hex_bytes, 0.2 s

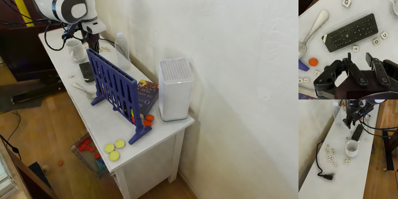R -275 490 798, -3 100 0, -4 0 100, 44. Camera 556, -2 69 72, 100 3 0

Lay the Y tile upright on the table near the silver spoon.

8058008028008008007F6
